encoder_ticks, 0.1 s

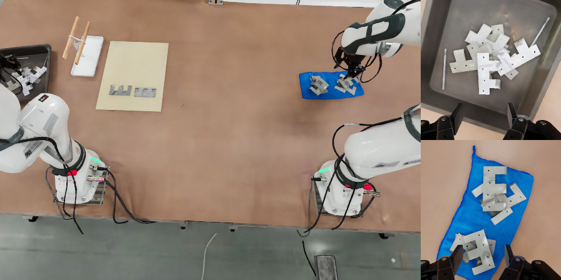R joints 6 0 -11 -146 0 147 55, 449 -564 120, 0 0 -100, -87 -49 0, 63. L joints 66 6 -22 -139 4 145 10, 352 867 117, 0 -1 -100, 52 -85 0, 64. Camera -285 1 1067, 37 0 -93, 4 -100 2
2121,2046,1918,382,2048,3724,2676,63,2797,2119,1793,469,2094,3702,2159,64

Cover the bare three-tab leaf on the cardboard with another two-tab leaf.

2129,2061,1931,373,2098,3747,2602,63,2815,2134,1789,432,2053,3787,2207,63
